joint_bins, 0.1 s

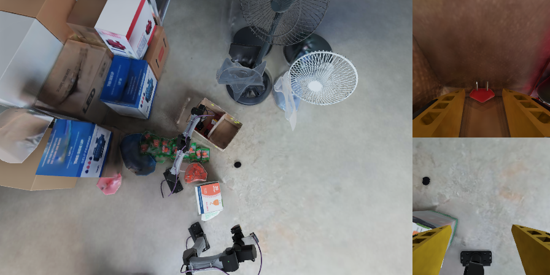R joints -12 77 99 -84 -6 -10, 275 -271 308, 48 0 -88, -1 -100 0, 93. L joints 40 153 146 -92 -2 16, 350 539 24, -15 -8 -99, 41 -91 1, 56. Camera 224 114 1452, 11 21 -97, 89 -45 0

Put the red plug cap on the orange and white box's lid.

128 128 128 128 128 128 255 128 128 127 128 128 128 152
